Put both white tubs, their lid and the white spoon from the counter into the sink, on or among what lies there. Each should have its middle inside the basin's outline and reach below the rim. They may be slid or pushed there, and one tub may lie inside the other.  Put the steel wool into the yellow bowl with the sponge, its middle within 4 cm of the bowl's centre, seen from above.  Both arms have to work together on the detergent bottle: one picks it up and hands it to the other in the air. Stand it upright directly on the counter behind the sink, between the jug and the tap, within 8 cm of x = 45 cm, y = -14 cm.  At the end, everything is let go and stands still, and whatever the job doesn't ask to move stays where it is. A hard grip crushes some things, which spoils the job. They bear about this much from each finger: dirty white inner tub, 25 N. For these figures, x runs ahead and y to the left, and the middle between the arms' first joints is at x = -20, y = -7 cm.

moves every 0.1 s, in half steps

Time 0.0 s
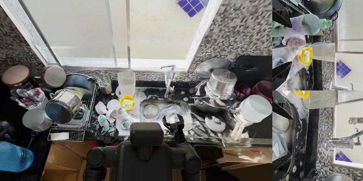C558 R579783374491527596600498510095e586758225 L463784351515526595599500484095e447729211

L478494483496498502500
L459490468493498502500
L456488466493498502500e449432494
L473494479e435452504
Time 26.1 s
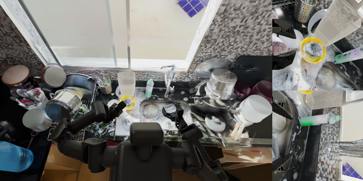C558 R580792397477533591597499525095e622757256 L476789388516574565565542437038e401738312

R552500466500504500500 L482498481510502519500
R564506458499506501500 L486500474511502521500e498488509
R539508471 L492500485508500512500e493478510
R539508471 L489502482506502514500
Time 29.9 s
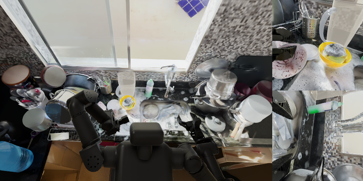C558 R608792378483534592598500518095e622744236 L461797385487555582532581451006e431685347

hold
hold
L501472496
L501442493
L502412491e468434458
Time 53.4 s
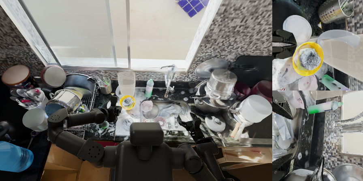C558 R608792378483534593598500518095e622744236 L475803396515577562598496481000e397714320

L456516525
L463514520499498504500e495508490
L467514519e498510493
L471512520499496501500
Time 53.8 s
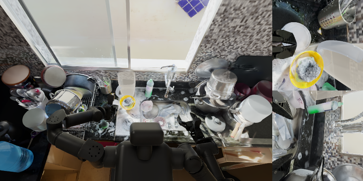C558 R608792378483534593598500518095e622744236 L467806400512578561598499482000e396714318

L475512516
L481508512
L484508509500500503500
L484508509
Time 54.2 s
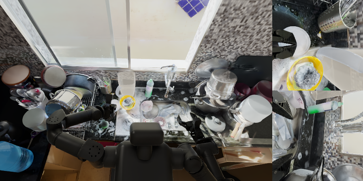C558 R608792378483534593598500518095e622744236 L464807402511578561599499483000e396714318

L488506508
L489506506499498501500
L486508506
L490506505
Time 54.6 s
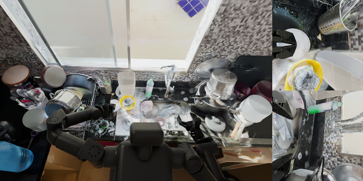C558 R608792378483534593598500518095e622744236 L462808403510579561599500484000e396714318

L496504502
hold
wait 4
L496508529
L493516556
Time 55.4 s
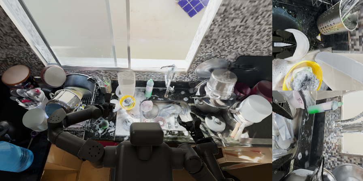C558 R608792378483534593598500518095e622744236 L461810407510579561599500483000e397715320

L490518569
L491516570
L491516567
L491518567
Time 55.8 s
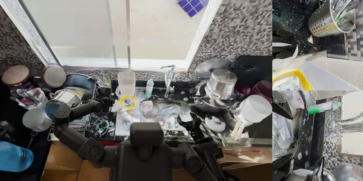C558 R608792378483534593598500518095e622744236 L459814421510579561599500483000e403716328

L496524550
L500530533e524526519
L503524508e510524504
L502514489
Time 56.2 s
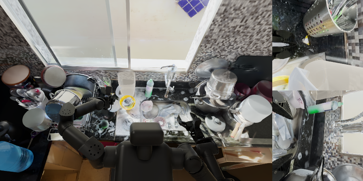C558 R608792378483534593598500518095e622744236 L459819426510579561599500484000e406719331

L504504463
L507500442
L513502431500500500522
L516506428499500499522
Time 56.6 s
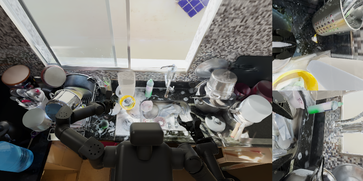C558 R608792378483534593598500518095e622744236 L461819415509578561599501484008e402720326

L524506431499502499540
L527508433499500499530
L532508434497502500533
L526510440496506502521e490516481
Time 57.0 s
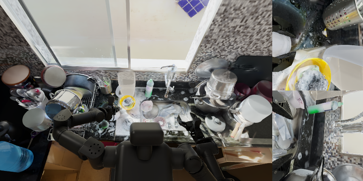C558 R608792378483534593598500518095e622744236 L466820402510579560598501482048e400721322

L519506461497504500513e492514482
L511502467493510499505
L510500468490518502500
L504498471492516503500
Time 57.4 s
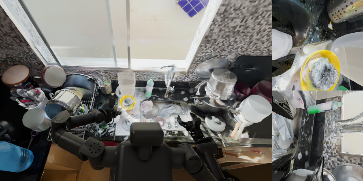C558 R608792378483534593598500518095e622744236 L468821395514582555596501474057e398721320

L503498481494510500500
L502498486494508500500
L502500486495510503500
L503500484495510503500
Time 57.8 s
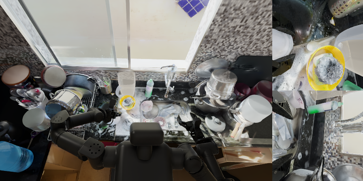C558 R608792378483534593598500518095e622744236 L469821392517585551594501467057e398720320

L503502484494510500500
L503502484494510500500
L501502484495508503500
L498502490496504502500
